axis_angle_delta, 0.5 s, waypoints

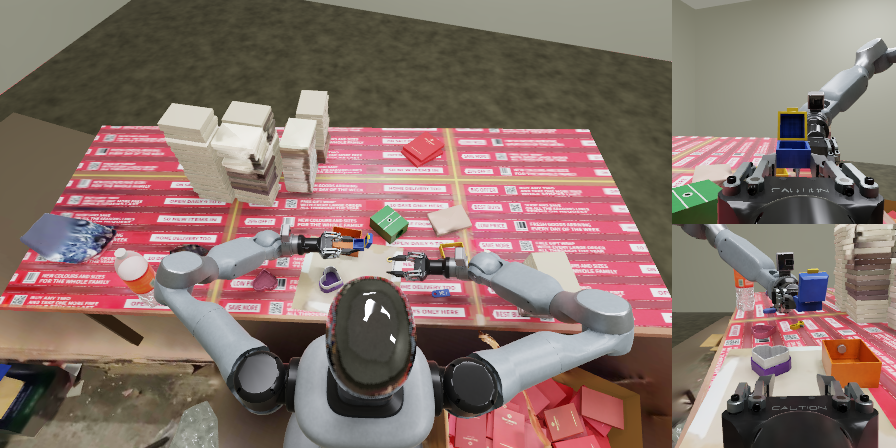R 427 -108 98, 17 95 -28, 98 -18 -2, 49. L 468 4 157, -2 -100 4, -100 2 1, 36. Camera -154 36 1192, 56 3 -83, 3 -100 -2

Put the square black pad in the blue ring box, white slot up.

right position: -3.9 -2.6 -6.4; rotation: -0.88 0.14 -0.45 15.3; gripper: 5.0
left position: 0.1 0.0 0.1; rotation: -0.68 0.14 0.72 0.2; gripper: 0.0
